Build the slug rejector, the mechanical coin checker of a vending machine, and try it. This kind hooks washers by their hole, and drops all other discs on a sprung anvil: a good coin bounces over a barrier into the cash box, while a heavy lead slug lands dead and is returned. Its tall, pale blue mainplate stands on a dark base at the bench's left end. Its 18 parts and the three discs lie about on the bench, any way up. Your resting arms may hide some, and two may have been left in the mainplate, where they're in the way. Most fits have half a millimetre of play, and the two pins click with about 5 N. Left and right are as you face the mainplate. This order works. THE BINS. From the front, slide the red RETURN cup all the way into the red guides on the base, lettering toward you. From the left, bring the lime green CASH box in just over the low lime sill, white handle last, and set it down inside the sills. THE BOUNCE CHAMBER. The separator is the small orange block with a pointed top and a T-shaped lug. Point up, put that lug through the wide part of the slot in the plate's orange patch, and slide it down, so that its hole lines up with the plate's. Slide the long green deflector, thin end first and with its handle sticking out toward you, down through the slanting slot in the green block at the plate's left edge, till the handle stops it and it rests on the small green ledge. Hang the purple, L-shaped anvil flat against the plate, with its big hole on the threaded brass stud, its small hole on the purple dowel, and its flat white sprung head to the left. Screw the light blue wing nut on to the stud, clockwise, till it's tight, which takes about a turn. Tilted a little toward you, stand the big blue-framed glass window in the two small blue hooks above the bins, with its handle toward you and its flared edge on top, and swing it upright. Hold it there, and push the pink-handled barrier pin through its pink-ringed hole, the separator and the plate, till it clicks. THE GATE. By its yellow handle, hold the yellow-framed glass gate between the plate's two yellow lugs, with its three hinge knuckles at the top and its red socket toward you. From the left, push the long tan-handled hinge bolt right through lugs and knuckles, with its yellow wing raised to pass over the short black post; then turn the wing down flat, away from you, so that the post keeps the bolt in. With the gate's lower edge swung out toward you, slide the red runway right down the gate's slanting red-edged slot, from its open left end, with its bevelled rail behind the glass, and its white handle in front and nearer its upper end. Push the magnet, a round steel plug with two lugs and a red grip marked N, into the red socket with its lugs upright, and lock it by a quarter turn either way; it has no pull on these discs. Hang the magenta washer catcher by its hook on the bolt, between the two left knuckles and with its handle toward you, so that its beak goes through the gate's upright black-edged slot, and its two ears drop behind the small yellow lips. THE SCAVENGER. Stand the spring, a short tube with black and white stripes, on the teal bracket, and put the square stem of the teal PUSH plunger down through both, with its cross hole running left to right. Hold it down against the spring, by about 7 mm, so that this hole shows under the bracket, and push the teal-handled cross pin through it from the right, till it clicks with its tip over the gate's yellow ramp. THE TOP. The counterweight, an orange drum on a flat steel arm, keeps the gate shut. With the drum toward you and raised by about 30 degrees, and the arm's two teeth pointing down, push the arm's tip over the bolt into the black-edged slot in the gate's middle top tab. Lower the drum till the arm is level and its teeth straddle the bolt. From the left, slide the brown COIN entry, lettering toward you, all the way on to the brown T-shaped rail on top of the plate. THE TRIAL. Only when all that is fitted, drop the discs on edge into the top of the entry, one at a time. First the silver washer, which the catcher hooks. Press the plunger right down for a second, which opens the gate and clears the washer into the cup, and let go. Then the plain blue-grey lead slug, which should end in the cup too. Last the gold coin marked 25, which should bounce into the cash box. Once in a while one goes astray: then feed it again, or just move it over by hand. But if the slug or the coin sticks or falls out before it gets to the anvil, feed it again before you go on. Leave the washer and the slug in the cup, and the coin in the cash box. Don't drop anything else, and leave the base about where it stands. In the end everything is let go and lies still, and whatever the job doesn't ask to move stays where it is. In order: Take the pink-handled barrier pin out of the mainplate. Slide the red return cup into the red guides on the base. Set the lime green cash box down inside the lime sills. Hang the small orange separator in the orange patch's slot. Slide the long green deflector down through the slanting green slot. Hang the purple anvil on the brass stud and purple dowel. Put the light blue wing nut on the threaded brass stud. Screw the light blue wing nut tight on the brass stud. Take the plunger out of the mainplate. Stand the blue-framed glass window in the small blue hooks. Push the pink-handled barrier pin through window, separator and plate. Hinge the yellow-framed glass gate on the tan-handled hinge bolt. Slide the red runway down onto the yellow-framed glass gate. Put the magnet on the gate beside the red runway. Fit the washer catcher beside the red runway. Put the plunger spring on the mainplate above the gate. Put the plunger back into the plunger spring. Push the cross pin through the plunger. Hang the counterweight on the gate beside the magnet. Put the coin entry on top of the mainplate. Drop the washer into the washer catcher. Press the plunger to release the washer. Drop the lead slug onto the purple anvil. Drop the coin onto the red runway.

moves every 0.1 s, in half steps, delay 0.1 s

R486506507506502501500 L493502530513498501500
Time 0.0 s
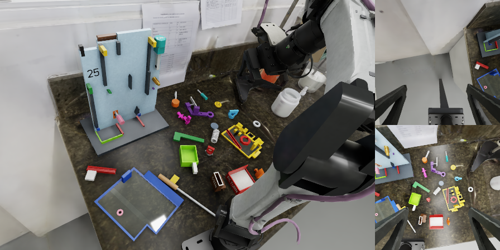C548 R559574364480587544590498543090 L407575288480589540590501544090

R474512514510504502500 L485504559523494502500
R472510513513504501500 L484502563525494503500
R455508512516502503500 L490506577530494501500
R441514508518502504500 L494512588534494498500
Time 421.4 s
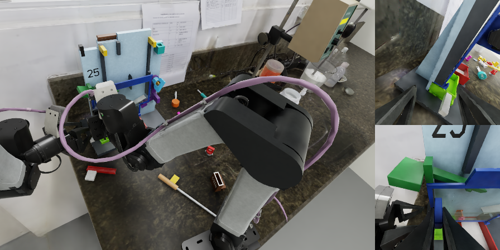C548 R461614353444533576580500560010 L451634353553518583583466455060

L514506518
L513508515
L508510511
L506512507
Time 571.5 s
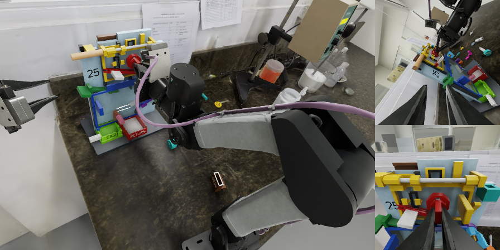C548 R483584369438501578578500562009 L447584334572502569537583459028

R502500505
R500500504
R502500505
R502500505
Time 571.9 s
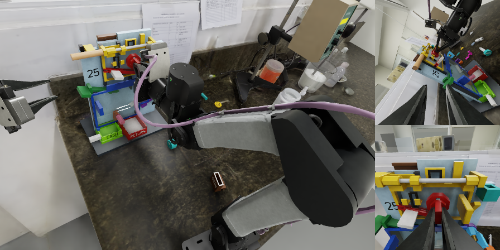C548 R483584369439501579579500561009 L447584334572502569537583459028

R502500505
R500500500500500500492
R500500500
hold
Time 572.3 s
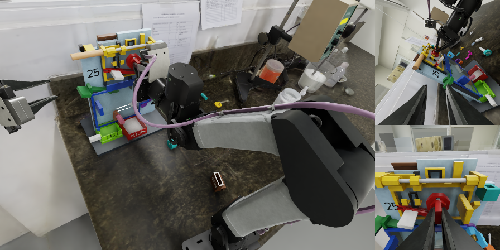C548 R483584369439501579579500561009 L447584334572502569537583459028

hold
R498502499490500513492
R498502499477500527492
R498502499470500537492
R500502500464500543492
R498502499463498547492
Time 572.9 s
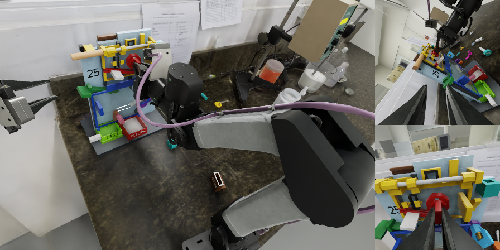C548 R483584369439501579578521559009 L447584334572502569537583459028

R498500499462498548492
R498500499462498548492
R498500499462498548492
R498500499463498547492
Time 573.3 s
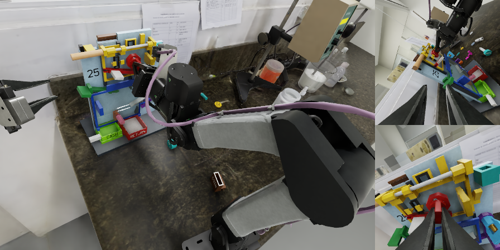C548 R483584369439501579572544554009 L447584334572502569537583459028

R498500499463496547492
R498500499465496547492
R496500498465496547492
R496500498465496547492
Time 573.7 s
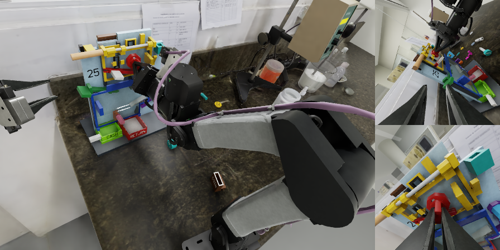C548 R483584369439501580560567544009 L447584334572502569537583459028

R496500498465496547492
R496500498465496547492
R496500498465496547492
R496500498466494548492
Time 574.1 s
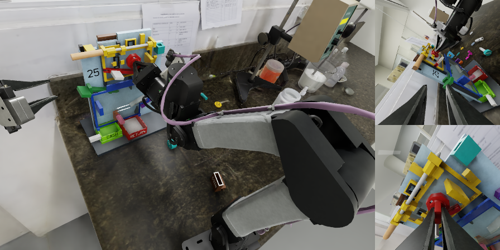C548 R483584369439501580543585531009 L447584334572502569537583459028

R496500498466494548492
R497500496467494546492
R497498496467494546492
R497500496471494544492
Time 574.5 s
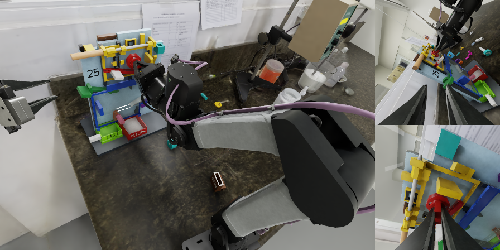C548 R483584369439501580523596516009 L447584334572502569537583459028

R497500496472494540492
R497500496477494535492
R497500496480494533492
R497500496486494525492
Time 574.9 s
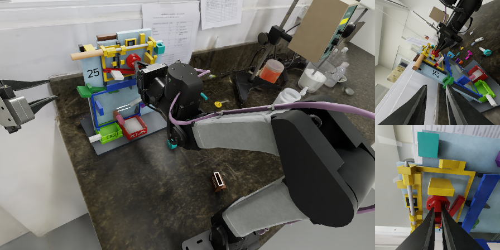C548 R483584369439501580505600502009 L447584334572502569537583459028

R497500496490494517492
R497500496495496511492
R497500496499496506492
R497500496500496504492
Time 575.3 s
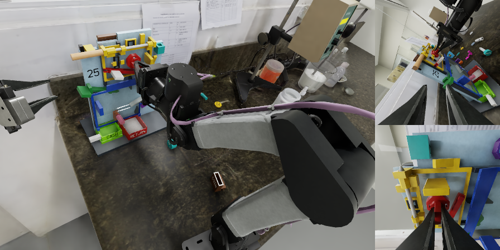C548 R483584369439501580498600497009 L447584334572502569537583459028

R497500496
R497500496
R497500496
R497500496504496500492
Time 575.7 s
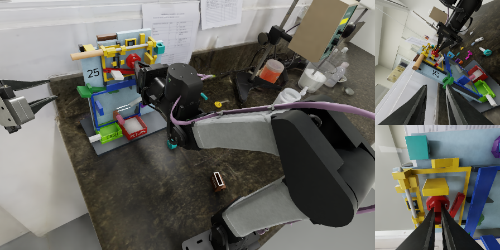C548 R483584369439501580497600496009 L447584334572502569537583459028

R497500496504496500492
R497500496504496500516
R497500496504496500516
R497500496504496500513
R498500495
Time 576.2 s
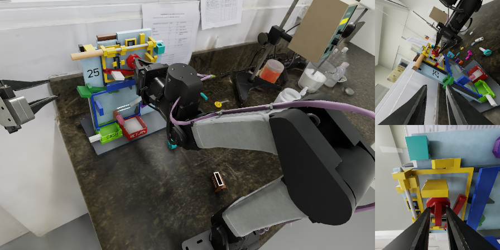C548 R483584369440500580496600497023 L447584334572502569537583459028

R498502495
R498506495
R507510486
R514514475497496496500
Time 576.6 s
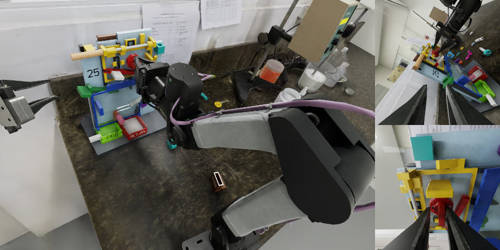C548 R483584369439499579496600499023 L447584334572502569537583459028

R522512468
R524498463
R527508462495498496500
R526522464491496491500
